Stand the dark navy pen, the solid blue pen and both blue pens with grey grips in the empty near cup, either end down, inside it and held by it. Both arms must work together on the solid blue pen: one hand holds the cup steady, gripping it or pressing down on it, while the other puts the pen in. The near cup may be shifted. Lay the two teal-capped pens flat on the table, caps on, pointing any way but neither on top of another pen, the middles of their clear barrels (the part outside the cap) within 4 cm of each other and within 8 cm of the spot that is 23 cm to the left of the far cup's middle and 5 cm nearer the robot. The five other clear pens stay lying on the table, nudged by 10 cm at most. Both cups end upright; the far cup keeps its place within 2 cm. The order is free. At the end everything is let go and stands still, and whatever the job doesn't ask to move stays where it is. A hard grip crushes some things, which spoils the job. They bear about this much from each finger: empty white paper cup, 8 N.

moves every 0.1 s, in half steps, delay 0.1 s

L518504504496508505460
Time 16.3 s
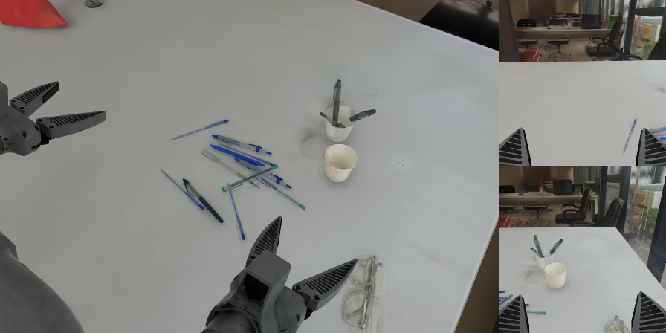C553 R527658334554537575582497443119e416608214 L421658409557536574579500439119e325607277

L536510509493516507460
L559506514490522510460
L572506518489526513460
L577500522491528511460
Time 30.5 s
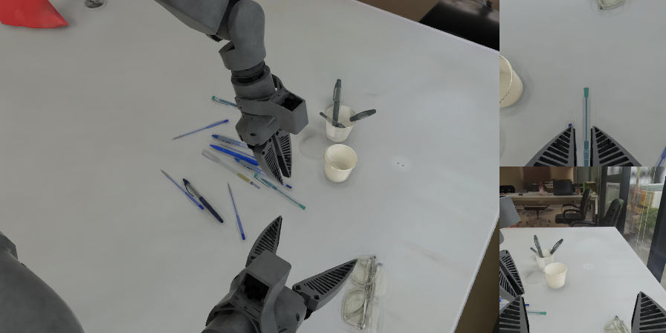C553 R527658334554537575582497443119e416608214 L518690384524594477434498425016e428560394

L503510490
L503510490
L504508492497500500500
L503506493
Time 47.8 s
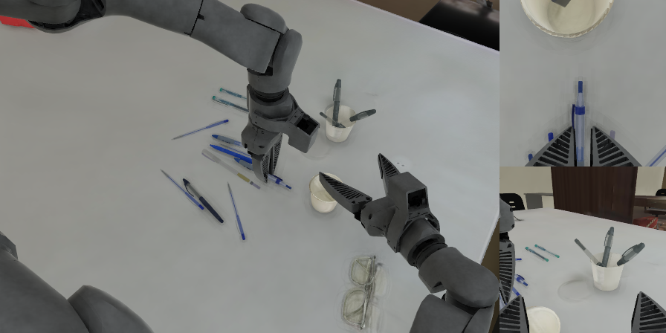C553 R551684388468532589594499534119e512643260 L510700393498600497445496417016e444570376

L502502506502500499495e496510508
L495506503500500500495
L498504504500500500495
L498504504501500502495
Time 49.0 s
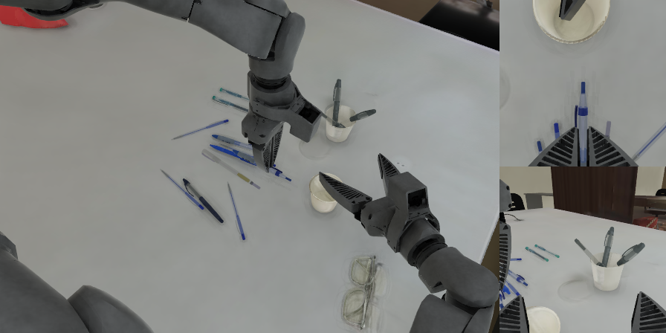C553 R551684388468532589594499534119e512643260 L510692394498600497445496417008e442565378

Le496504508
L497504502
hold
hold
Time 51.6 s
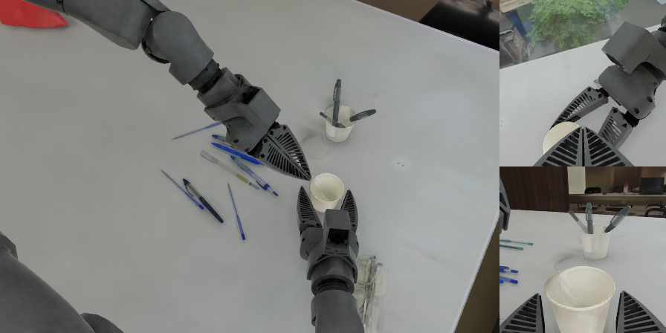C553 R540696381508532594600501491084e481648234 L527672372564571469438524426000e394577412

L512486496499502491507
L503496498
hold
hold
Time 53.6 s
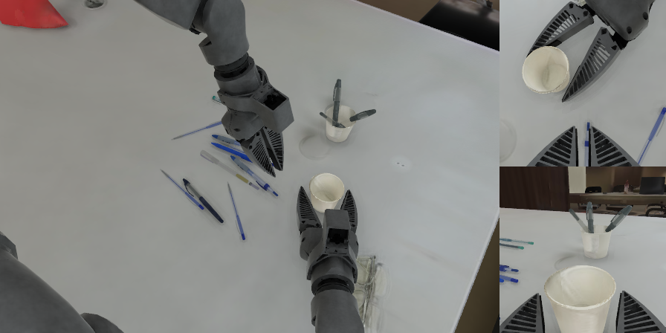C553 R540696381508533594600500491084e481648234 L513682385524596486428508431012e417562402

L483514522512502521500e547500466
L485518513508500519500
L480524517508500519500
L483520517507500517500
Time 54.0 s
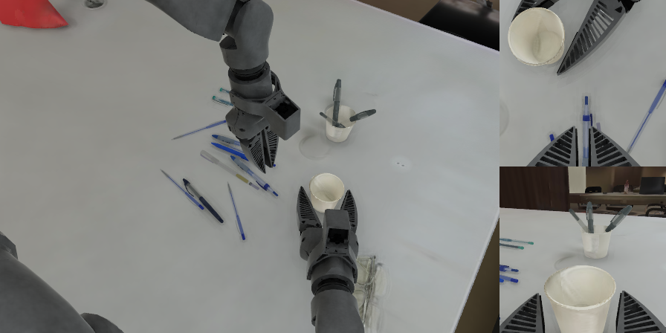C553 R540696381508533594600500491084e481648234 L510686389510599493427503432012e426561395

L488512514506500513500
L494506509506500508500
L496508505503500505500
L496510508502500503500
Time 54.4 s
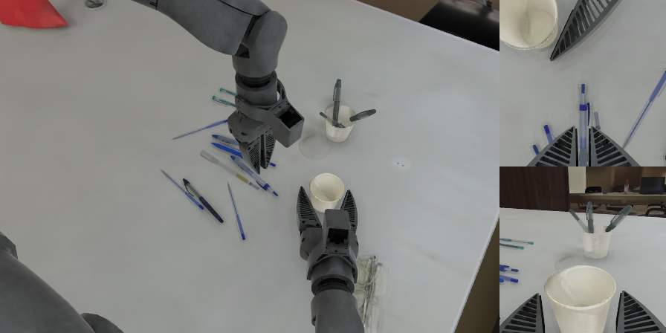C553 R540696381508533594600500491084e481648234 L507689391501600497427499432012e433562390

L495510506501500504500
L494512502
L496512501501500504500
L495512503
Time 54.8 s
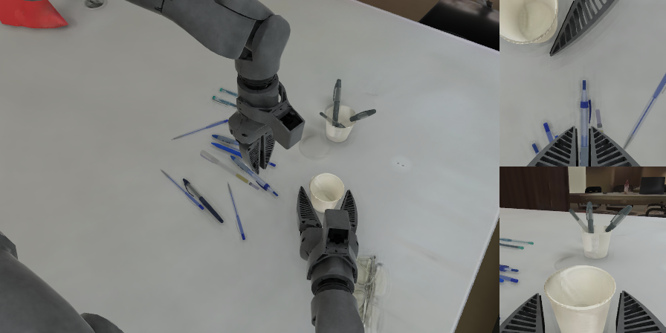C553 R540696381508533594600500491084e481648234 L506691393499600498427498432012e434564388

L498506501
L498504501
hold
hold
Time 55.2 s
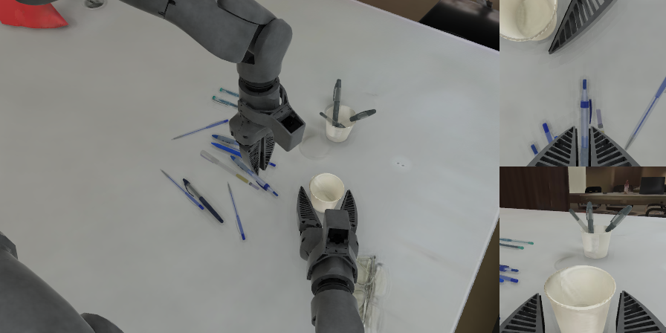C553 R540696381508533594600500491084e481648234 L506693393498600499427498432012e435564387

hold
hold
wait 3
L507500490
L516500481
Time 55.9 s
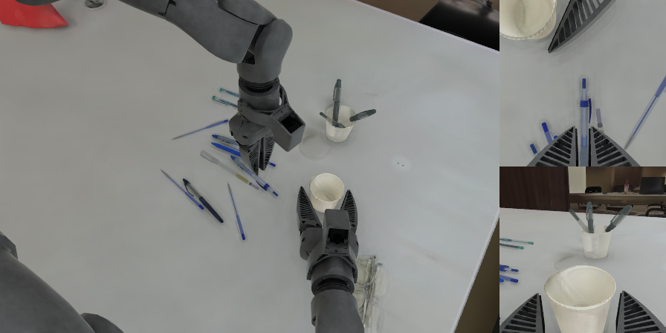C553 R540696381508533594600500491084e481648234 L506693393498600499427497432012e436565387

L527500469
L535498460
L536502457
L533506460500498500500
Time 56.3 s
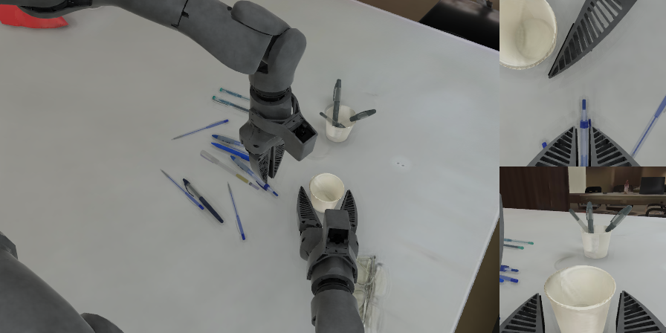C553 R540696381508533594600500491084e481648234 L511693387498600499427497432012e440566382

L519514472
L510520483
L504522495
L502522499
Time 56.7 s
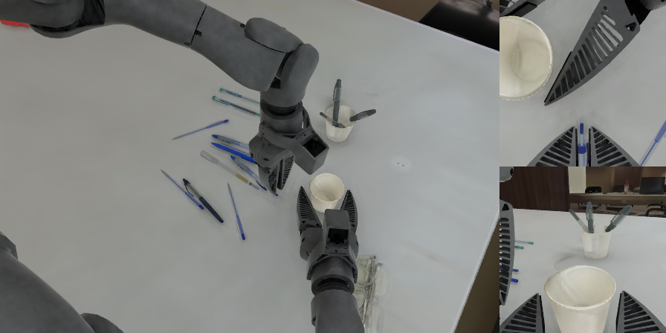C553 R540696381508533594600500491084e481648234 L515696382497600498427497431012e444570376

L503520500
L503516500
L497510517e494516512
L493510532e488514521
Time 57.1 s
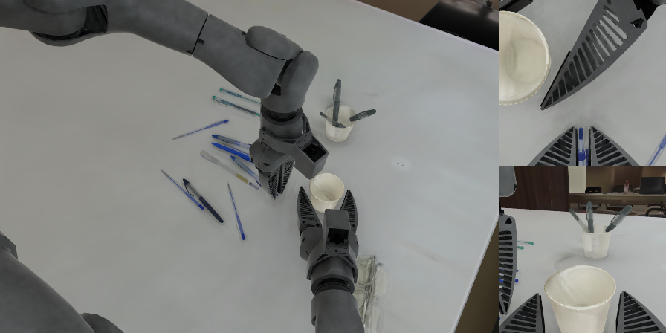C553 R540696381508533594600500491084e481648234 L515699383497600499427497431012e444572376

L472512540
L462504539
L466498539
L472498537
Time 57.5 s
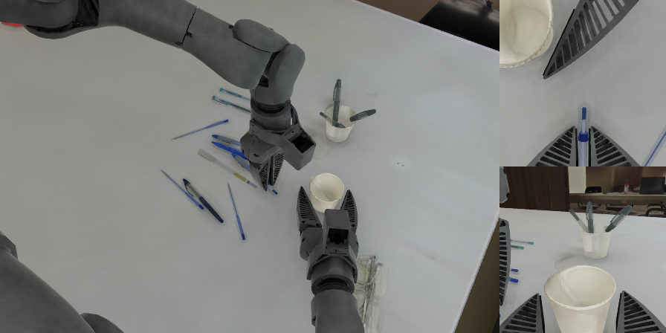C553 R540696381508533594600500491084e481648234 L510701390497600498427497432012e440573383

L485498520502500499495
L496498508500500500495
L500498500500500500495
L502498499500498500495
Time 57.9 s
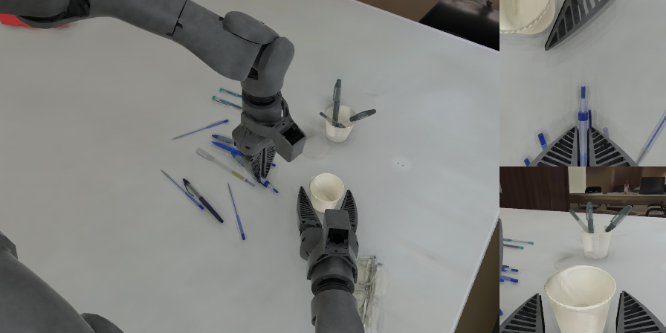C553 R540696381508533594600500491084e481648234 L507701393497600499427497432008e437572386

L502498499500500500495
L502498499500500500507
L500486500
L500474500
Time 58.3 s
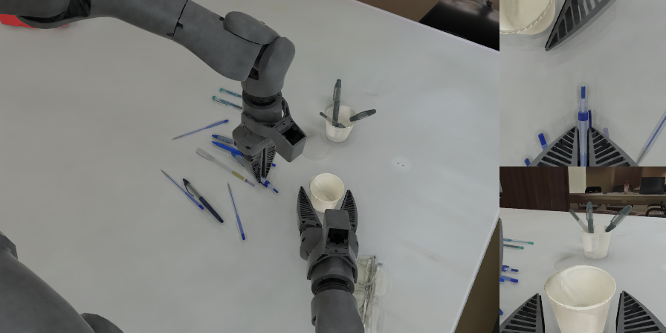C553 R540696381508533594600500491084e481648234 L507700393497600499427497432008e437571386

L500450500
L500432497
L503452500
L501482502
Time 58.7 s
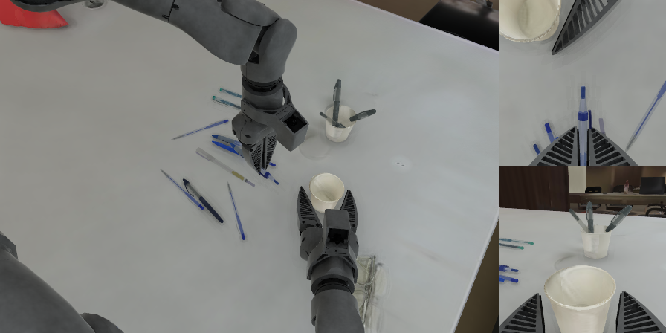C553 R540696381508533594600500491084e481648234 L507692393497600499427497432008e436566387

hold
hold
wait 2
R500500500501500502486 L511488487494500487500
R500500500501500502486 L522478479490502475500
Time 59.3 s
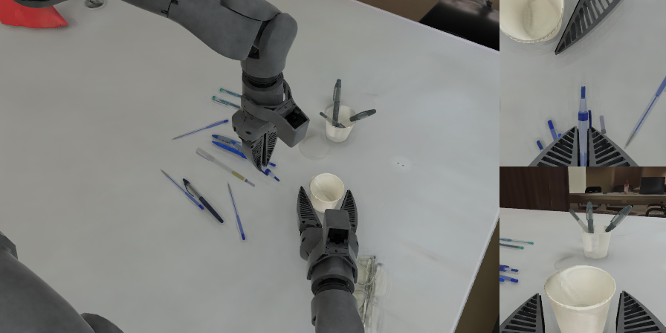C553 R540696381508533594600500491081e481648234 L508689392499600498427498432008e434565388

R502500499500502500493 L524476483488504469500
L524476478486504466500
R500500500500500500495 L527474476485504464500
R499502498500500500495 L526476474485504464500
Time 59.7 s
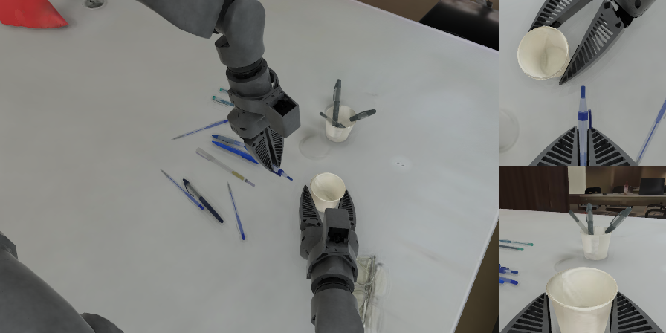C553 R540696381508532594600500491069e481648234 L514683387521597489425509434008e420565400

L528476473485504464500
L526476471485504464500
L526476471485504464500e422556528
L528478473485504464500e426562520
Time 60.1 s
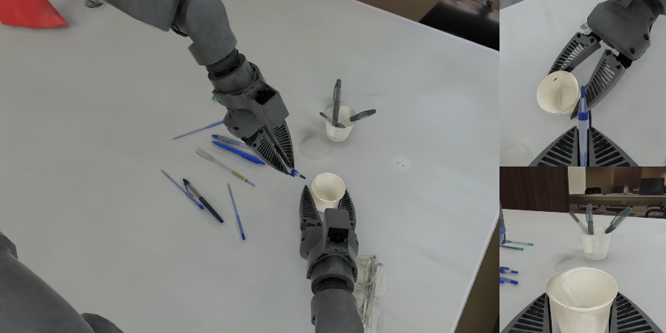C553 R540696381508532594600500491068e481648234 L520678382542589480427520435008e405570408

L525486473485502464500
L526482471485504464500
L528480470485504464500
L531480471485504464500
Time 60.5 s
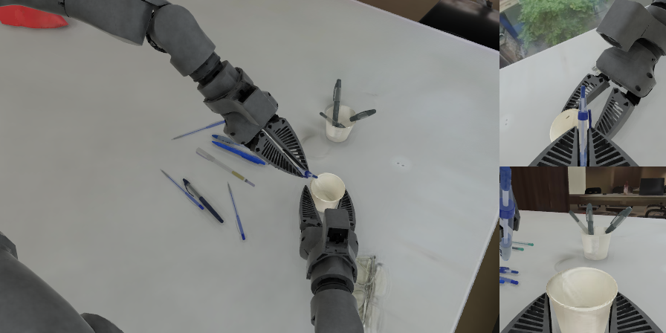C553 R540696381508532594600500491068e481648234 L527672375564570468432533434008e392583411

L529482472485504464500
L529482475485504464500
L528484473485504464500
L529486472485504464500e501582477
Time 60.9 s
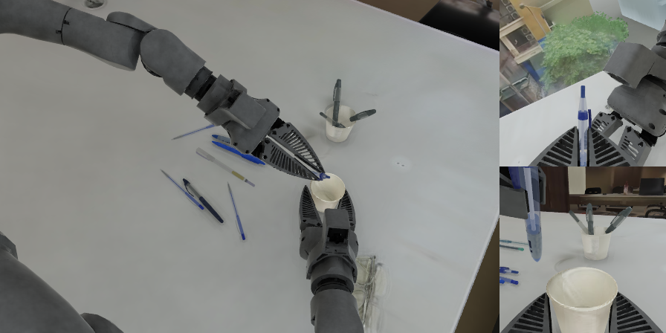C553 R540696381508532594600500491068e481648234 L534666370578547459439542433008e387594410

L525510477487504468500e514584471
L519540482487502475500
L510552493494502487500
L502550499
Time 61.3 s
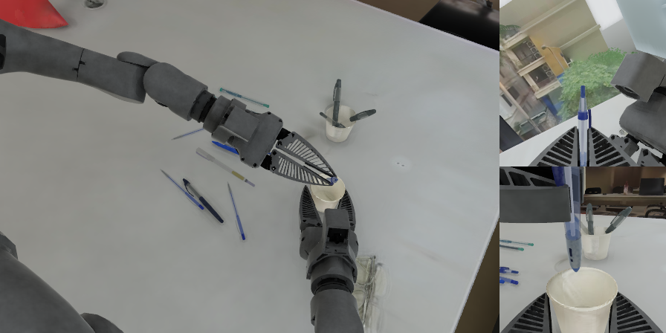C553 R540696381508532594600500491068e481648234 L539667367585528455447548430008e389607406

L500540503
L498536501
L497530500
L498526497
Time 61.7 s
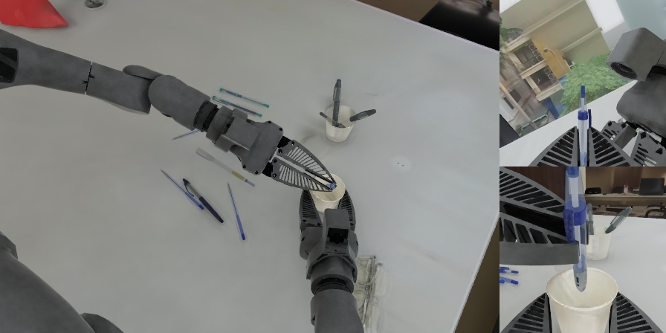C553 R540696381508532594600500491068e481648234 L540674369585525455448549430008e394612403

L498524497
L497520495
L497518495
L496518498
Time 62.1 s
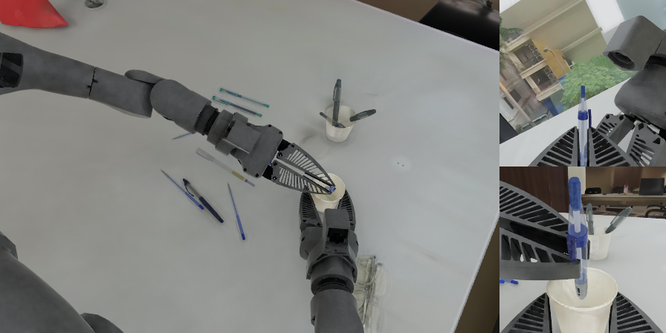C553 R540696381508532594600500491068e481648234 L540677369585525455448549430008e395613402

L496518498
L498518497
L497514495
L495510493e497510495
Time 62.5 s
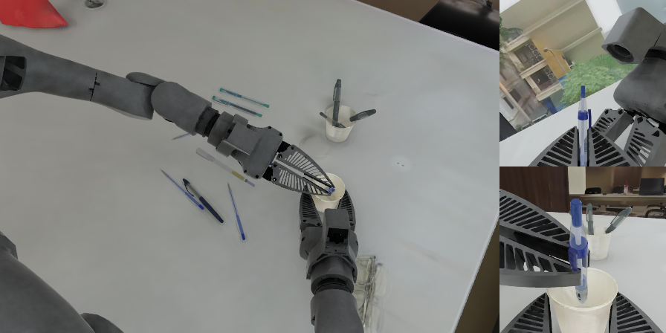C553 R540696381508532594600500491068e481648234 L540679370585525455448549430008e396614401

L495508493
L497508495
L498508497
L498506497
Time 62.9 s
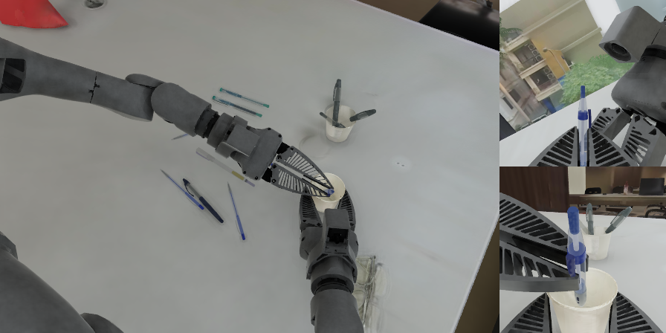C553 R540696381508532594600500491068e481648234 L540680370585526454448549430008e396615400

L498504497
hold
hold
hold
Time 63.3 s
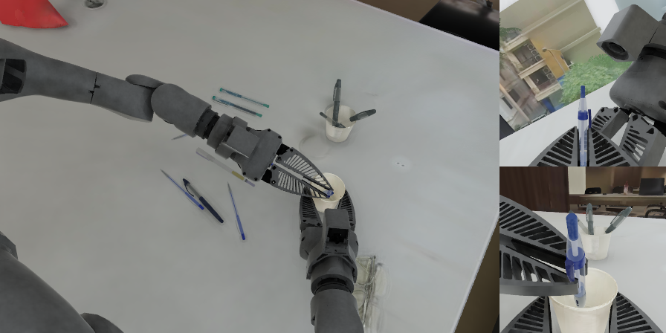C553 R540696381508532594600500491068e481648234 L539680369585526454448549430008e396615400

hold
R500500500500500500505
R500500500500500500505
hold
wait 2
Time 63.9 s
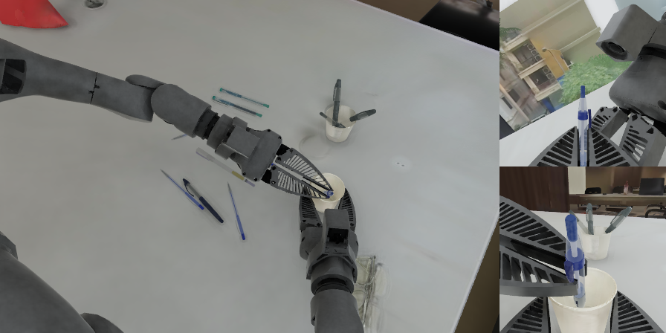C553 R540696381509532594600500491071e481648234 L539680369585526454447549430008e396616400

hold
R500500500500500500495
R500500500500500500495
hold
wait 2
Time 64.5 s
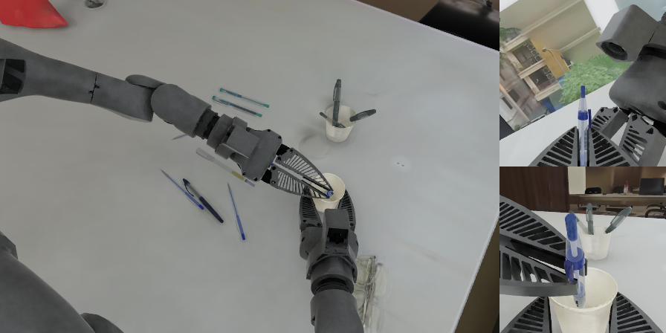C553 R540696381509532594600500491068e481648234 L539680369585526454447549430008e396615400

hold
L500500500500500500514
L500500500500500500514
L500500500500500500509
hold
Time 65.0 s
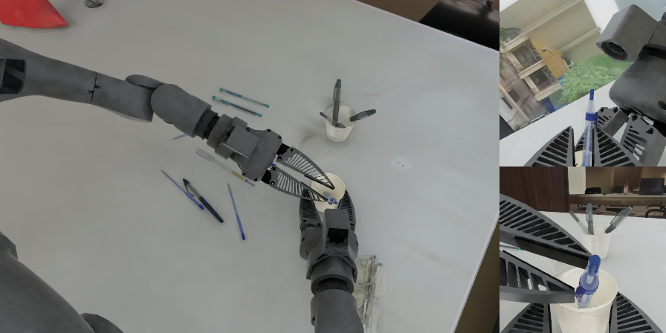C553 R540696381509532594600500491068e481648234 L539680369585526454447549430020e396615400

hold
hold
hold
L488488504500500500495
L477478509500500500495
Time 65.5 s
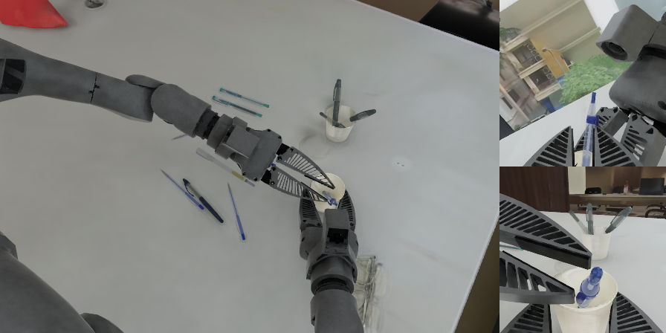C553 R540696381509532594600500491068e481648234 L539680369585526454447549430020e395615401

L464472515501498504500
L457468518504496509500
L450486516509496520500
L449502514512496531500
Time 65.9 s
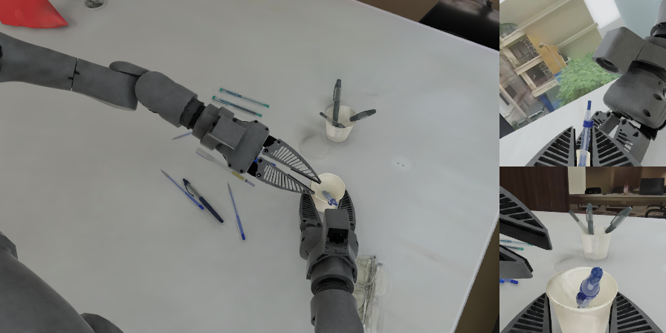C553 R540696381509532594600500491068e481648234 L531675370584531455445548431016e386609405

L448508510515496536500
L450508509517496534500
L450508509515496536500e480452514
L450508506515496536500e493458510
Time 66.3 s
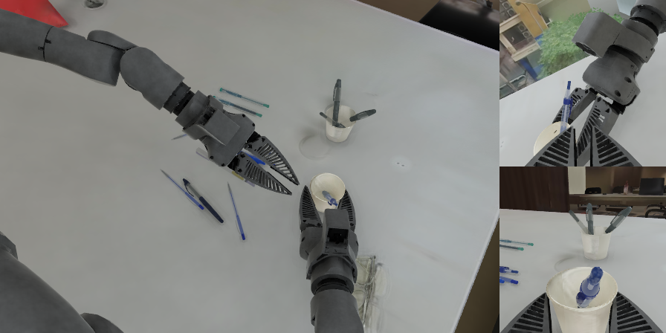C553 R540696381509532594600500491068e481648234 L521678371574555461436540434016e378597409

L451510503515496536500
L451510503515496536500
L451510500517498534500
L452510498517498534500
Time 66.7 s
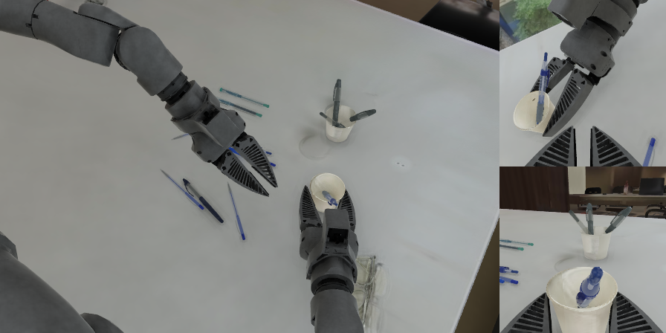C553 R540696381509532594600500491068e481648234 L510680372558576471429530436016e380589411

L452512498514498534500
L452512498514498534500
L452514498515498536500
L452514498515498536500
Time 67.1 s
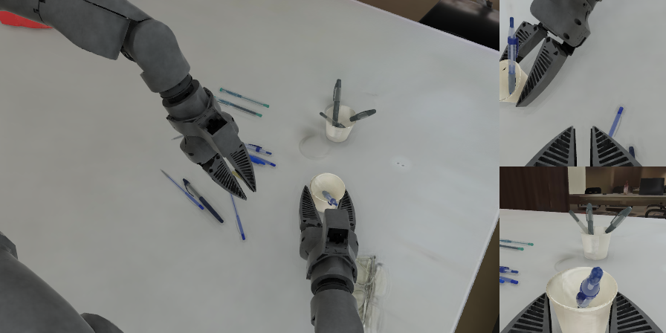C553 R540696381509532594600500491068e481648234 L499684372537591480424518437016e391581411

L452516502517498534500
L454516501516498533500
L474508499509498520500
L480508499507498517500
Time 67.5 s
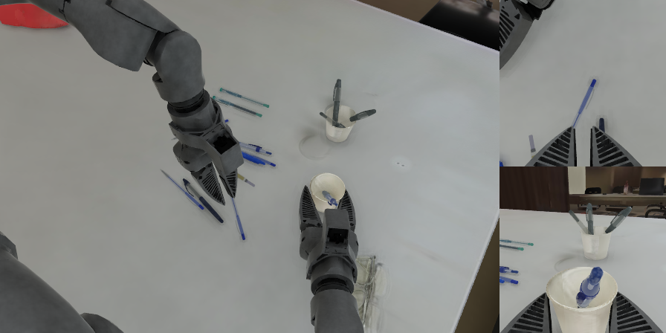C553 R540696381509532594600500491068e481648234 L490687372516598491422507438016e406575408

L471514501509498520500
L473510500508498519500
L480508499506500515500e541466476
L487506502504500509500e529466482
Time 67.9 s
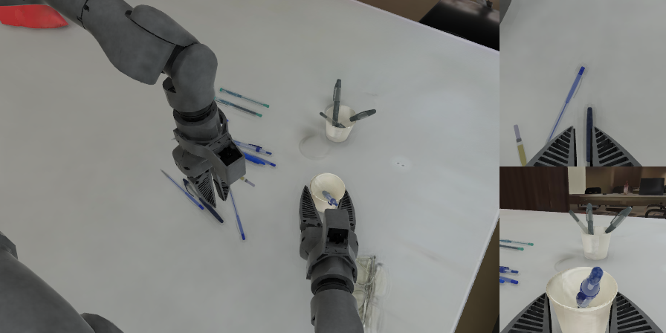C553 R540696381509532594600500491068e481648234 L485689371503600495422500437016e415573404

L505500507504500502500
L499506506502498503500
L497510502
L494512502502500503500e516482488
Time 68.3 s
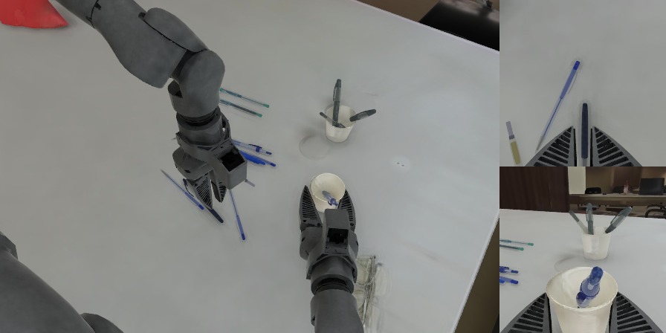C553 R540696381509532594600500491068e481648234 L484690372500600497423499437016e419569402

L491514501503500505500e520476486
L503506505
L502504503
L500502503e509486491
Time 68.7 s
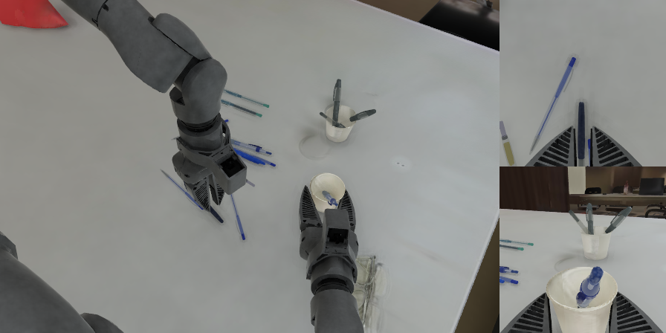C553 R540696381509532594600500491068e481648234 L483692371498600499423498437016e421567400

Le509484491
L506496505
L501500504
hold
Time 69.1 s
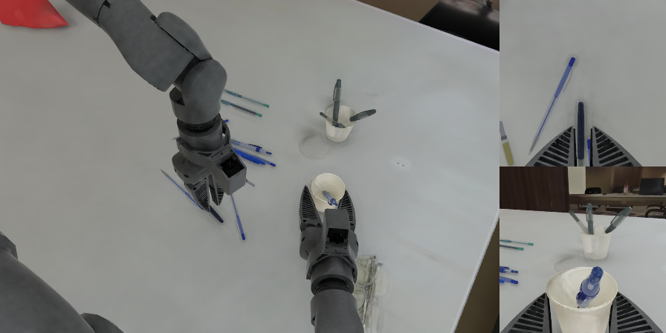C553 R540696381509532594600500491068e481648234 L483693371498600499423498437016e422565400

hold
hold
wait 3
L501512502500500503500
L502524503500502503500
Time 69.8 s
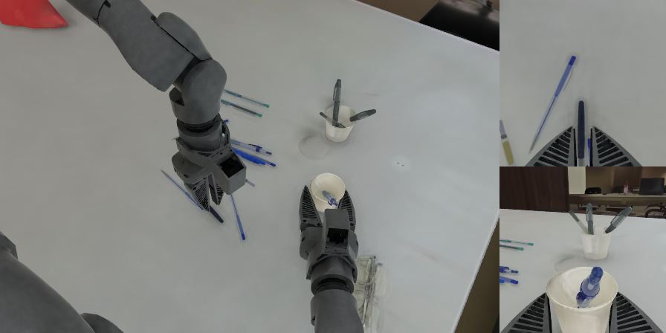C553 R540696381509532594600500491068e481648234 L482693372498600499423497437016e422565399

L503526500
L500526497e513498491
L500524497e514492488
L507512500
